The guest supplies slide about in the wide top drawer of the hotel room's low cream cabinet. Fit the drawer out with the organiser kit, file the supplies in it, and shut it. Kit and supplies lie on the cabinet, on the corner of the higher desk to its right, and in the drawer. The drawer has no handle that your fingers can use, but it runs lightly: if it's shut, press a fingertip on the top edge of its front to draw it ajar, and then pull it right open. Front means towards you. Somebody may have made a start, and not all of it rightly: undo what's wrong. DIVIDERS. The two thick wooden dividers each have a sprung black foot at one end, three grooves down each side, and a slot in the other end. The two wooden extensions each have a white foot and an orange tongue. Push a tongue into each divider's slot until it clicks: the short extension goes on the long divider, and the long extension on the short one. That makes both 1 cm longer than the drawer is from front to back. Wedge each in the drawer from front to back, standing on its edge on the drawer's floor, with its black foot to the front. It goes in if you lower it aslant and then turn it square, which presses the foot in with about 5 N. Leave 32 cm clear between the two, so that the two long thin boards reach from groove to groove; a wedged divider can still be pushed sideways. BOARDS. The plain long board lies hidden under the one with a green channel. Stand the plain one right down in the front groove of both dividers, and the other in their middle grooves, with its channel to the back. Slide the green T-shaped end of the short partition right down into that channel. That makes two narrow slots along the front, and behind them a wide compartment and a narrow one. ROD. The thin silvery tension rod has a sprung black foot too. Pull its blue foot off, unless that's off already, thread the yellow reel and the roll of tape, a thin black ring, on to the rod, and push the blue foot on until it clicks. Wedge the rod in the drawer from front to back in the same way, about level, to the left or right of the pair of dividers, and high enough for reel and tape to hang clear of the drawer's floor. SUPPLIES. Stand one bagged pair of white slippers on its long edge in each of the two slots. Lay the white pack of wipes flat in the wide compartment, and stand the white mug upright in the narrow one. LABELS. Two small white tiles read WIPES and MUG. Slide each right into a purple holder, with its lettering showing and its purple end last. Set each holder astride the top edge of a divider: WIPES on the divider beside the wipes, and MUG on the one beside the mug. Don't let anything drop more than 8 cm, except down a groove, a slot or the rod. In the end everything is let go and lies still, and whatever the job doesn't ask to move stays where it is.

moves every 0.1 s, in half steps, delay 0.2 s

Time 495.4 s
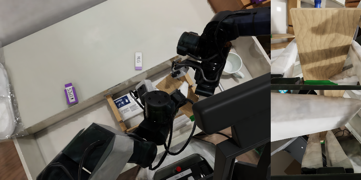C579 R550659267499574433542561567008 L532660280542561567553424537076

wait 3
R500498500500500500517
R500498500500500500517
R500500500500500500512
hold
hold
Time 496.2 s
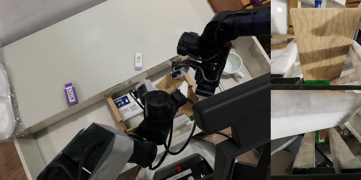C579 R551659267499574432543561566023 L532660281541561567553424537076

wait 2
R497500501507510509500
R497500501511520520500
R502496501514524523500
R504496502516524524500
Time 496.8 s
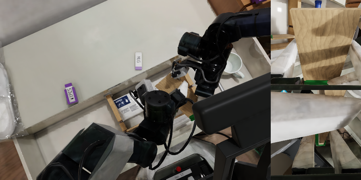C579 R550660267490576436542562566023 L532660281541562567553424537076

R505498498514522523500
R505500498514522523500
R503502497514524523500
R504502495514524523500
